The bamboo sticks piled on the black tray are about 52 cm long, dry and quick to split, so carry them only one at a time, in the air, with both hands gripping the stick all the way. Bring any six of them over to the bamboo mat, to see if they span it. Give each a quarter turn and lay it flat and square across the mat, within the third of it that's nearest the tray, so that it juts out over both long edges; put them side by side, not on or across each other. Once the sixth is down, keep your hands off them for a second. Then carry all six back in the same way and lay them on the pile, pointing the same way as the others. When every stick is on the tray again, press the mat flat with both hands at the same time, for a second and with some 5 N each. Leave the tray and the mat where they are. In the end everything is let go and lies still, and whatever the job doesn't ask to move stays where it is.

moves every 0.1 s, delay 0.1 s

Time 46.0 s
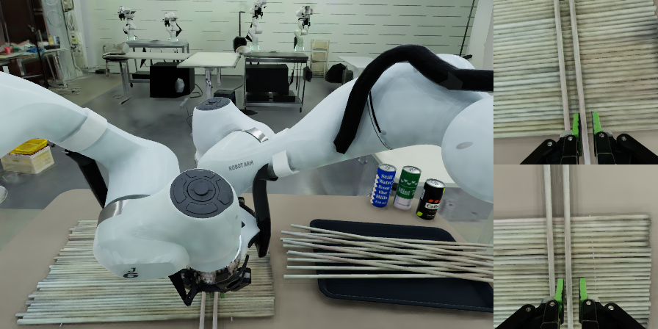C527 R488625413501598517600499501017e575529325 L489625361500592539600500501018e404505282

R540489490500516501500 L509487491500516500500
R553494487500520500500 L512492491499520499500
R557497485500523500500 L513495494499523499500
R560500484500524501500 L516498499499524499500
R560501485501524501500 L518499502499524499500
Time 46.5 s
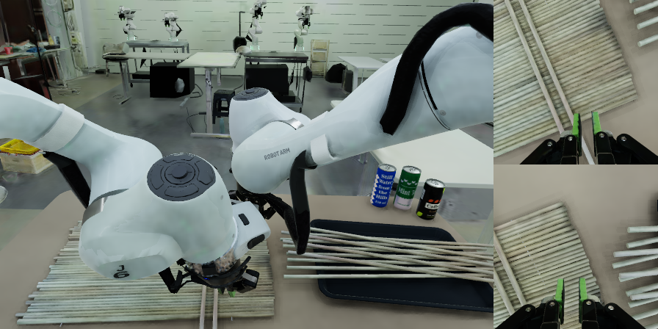C527 R516621408507599515593499462017e584517313 L496621358514592537593501463018e402504281

R560501485501524500500 L520500507499524499500
R559500484500524500500 L522499510499525499500
R559500485500524501500 L525499515499525499500
R560501486501524501500 L527499517499524499500
R559501485501524501500 L531499522499524500500
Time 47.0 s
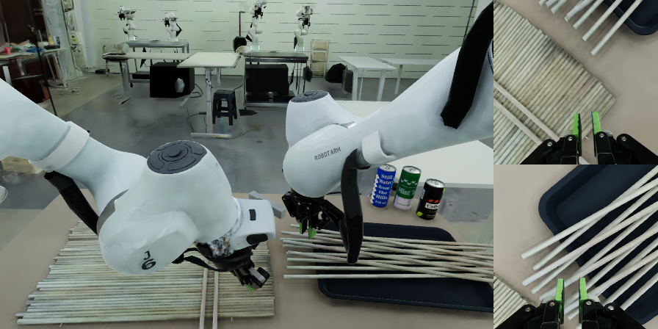C527 R548621401514598511566499425017e591509298 L507621365529592526566501425018e409506287

R558500484500524500500 L534499523499524500500
R558500485500524500500 L539498527499525499500
R559500485500524500500 L541498529499525499500
R559501485501523501500 L545498531499524499500
R559500485501523500500 L550497532499524499500
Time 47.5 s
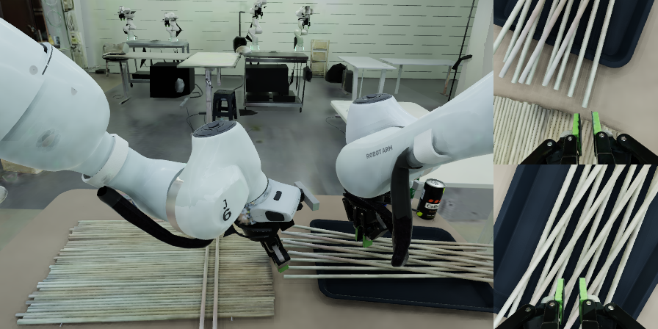C527 R580621393517598504526499403017e595506287 L526621379537592511526501404018e425515299

R557500485501524500500 L555498532499524499500
R555501486500523500500 L556498533499524499500
R546501488500519501500 L551497529499520499500
R538501490500516501500 L544497524499516500500
R525501492500511500500 L532498516500512500500
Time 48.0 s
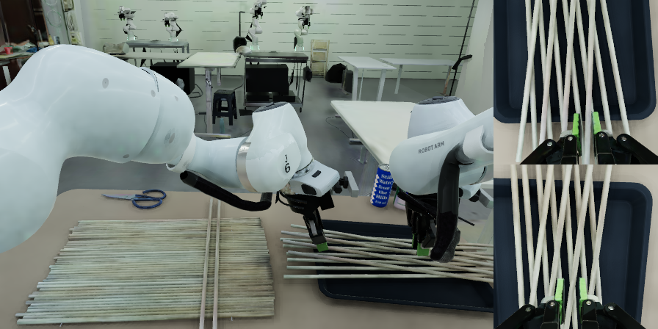C527 R609622387517599497485499401017e598505282 L553622395538592495486500401018e442534316

R519501494500508500500 L526497511500509500500
R510501497501505500500 L514497506500506499500
R507501498500503500500 L509497504500503500500
R502501499 L504497501
L503497499
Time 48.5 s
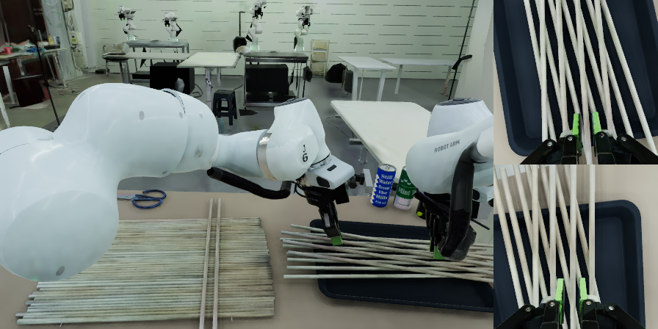C527 R613622386517598496479499402017e599505281 L559623398538592492479500402018e447543322

L502497498
L501497498
L501497499
L501497499
L501498499
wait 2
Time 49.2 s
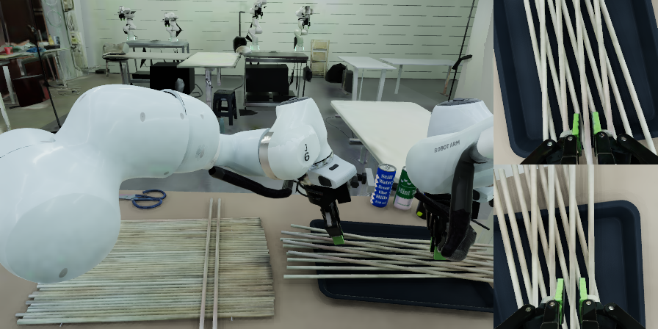C527 R613622386517598496478499402017e599505282 L559622398538592492479500402018e447544322

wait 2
R500508500 L499507500
R500516500 L499515499
R500517500 L501517500
R500512500 L503514501
R500505500 L502506501
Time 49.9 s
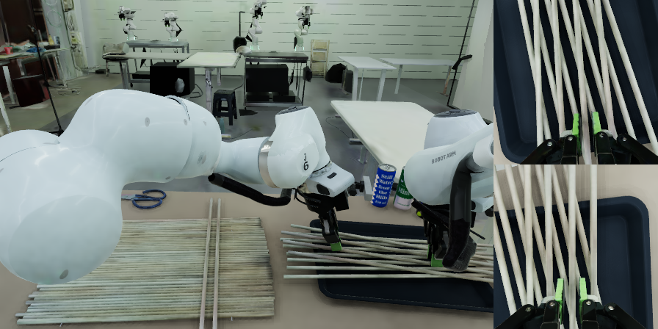C527 R613628386517598496478499402017e600505285 L559628398537592492478500402018e447545322

R500504500 L502503501
R501502500501500500483 L502501500499500499483
R501500500500500500483 L502501500499500499483
R501499499500500500486 L501501500500500499485
R500499500500500500494 L501500500500500499494
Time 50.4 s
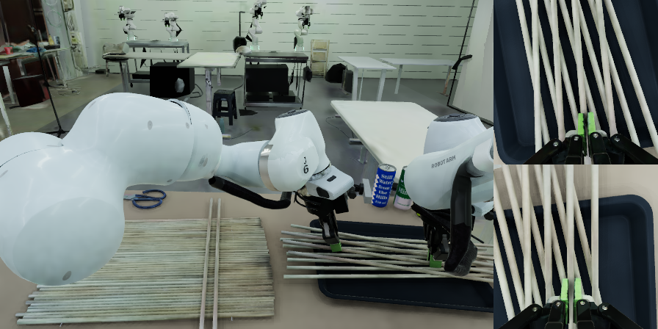C527 R613630386517599496478500402006e600505285 L559629398538592492478500402006e447545322

R500495500500500500494 L501497500500500499494
R500492500500500500494 L501493500500500499494
R500486500 L501487500
R499483499 L500483499
R498489499 L500489499
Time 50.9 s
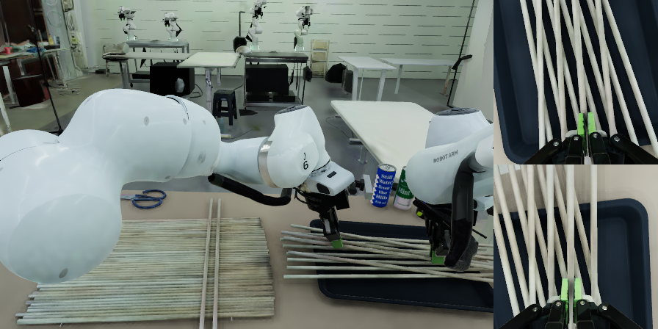C527 R614624386517598496478500402006e599505283 L559623398539592492478501402006e447544322

R498497499 L499497500
R499502500 L500502500
hold
hold
hold
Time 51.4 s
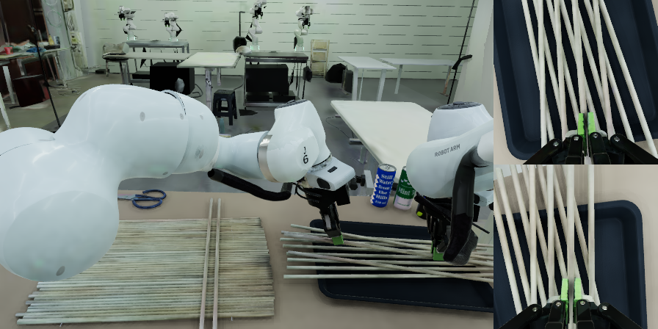C527 R613624386517598496478500402006e599505282 L559623398539592492478500402006e445541321

R493498502500497500494 L493498497500497500494
R487496504500494500494 L486497494500494500494
R474495507500490500494 L471495485500490500494
R466496508500486500494 L463495479500486500494
R453497511499481500494 L452497472501481500494
R446499514499478500494 L448498468501477500494
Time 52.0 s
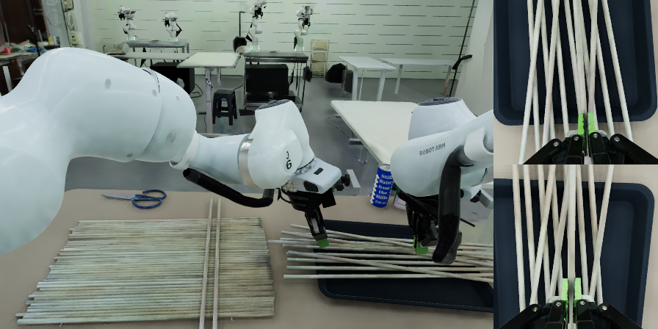C527 R599622390518598501501500400006e597505283 L544621390538592499500499400006e436527311

R442500515499476500494 L448499467501476499494
R443500515500476500494 L452499467501476499494
R443501515500476501494 L458499469501476500494
R442501516500476501494 L460499470501476500494
R442501516500477500494 L465499474501476500494
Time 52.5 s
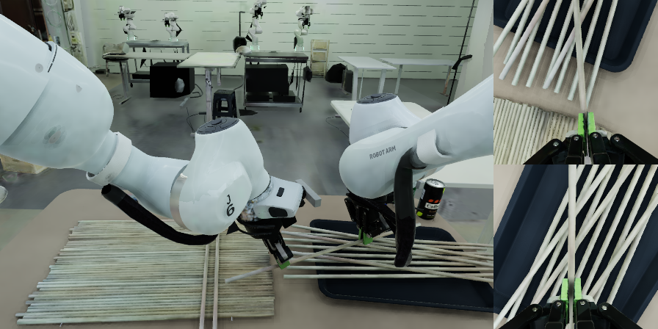C527 R569621397515599508546500411006e594507290 L519621373535592516545499411006e419510294

R442500516500477500494 L467499475502476500494
R442501516499476500494 L472499478502476501494
R442501516499476500494 L475499480501475500494
R442501515500476500494 L478499484501475500494
R442500514500477500494 L479498486501475500494
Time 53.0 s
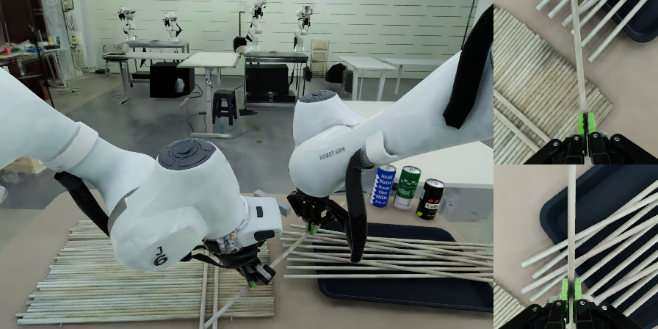C527 R535622406509598515583501444006e588512304 L504621361522592531582499443006e406505285

R442500515500477500494 L482498491501475500494
R443501516499477499494 L484498495501475500494
R444503516499476499494 L487502500501476501494
R444505516499476499494 L488504503501476501494
R451509514500480499494 L491509506500479501494
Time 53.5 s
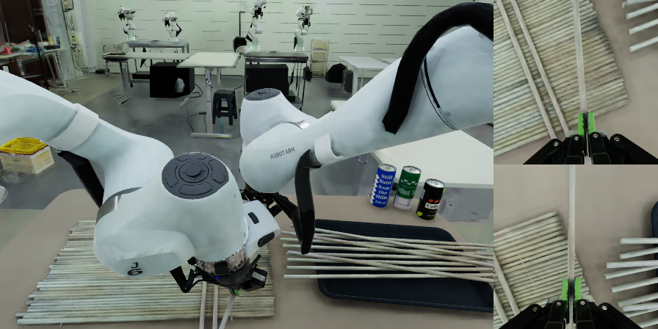C527 R507622413503599517598500483006e581520316 L497622359507592538598500482006e405505283

R459512513500483499494 L493513508500482500494
R471514510500487500494 L496516507500487500494
R478515507500491500494 L496518506501491501494
R487515504500495500494 L498518503500495500494
R492514504500497500494 L499518503500497500494
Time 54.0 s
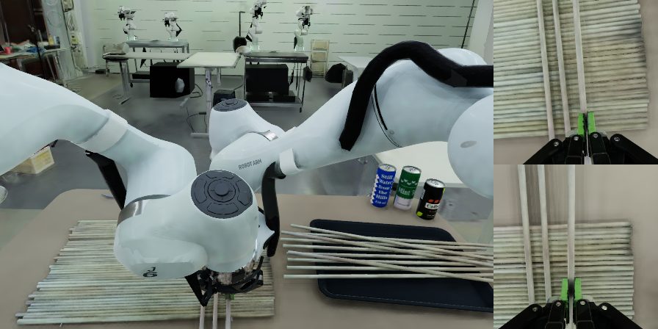C527 R492630417499599517600500504006e574530326 L494630362498592539600500504006e410506286

R497510503 L500513502
R499507502 L500511501
R499503501501500499514 L500506499500500500514
R500502501501500499511 L500504499500500500511
R500501501501500500510 L500502499500500500511
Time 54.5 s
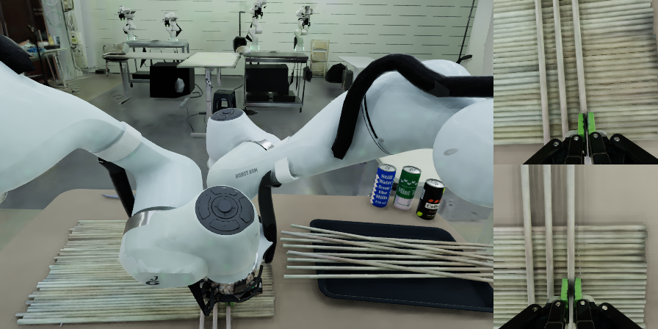C527 R491634417499599517600500505015e573532327 L494634362498592539600500505015e413507289

R500501501
hold
hold
hold
R500490499 L499490500
R500480499 L499479500
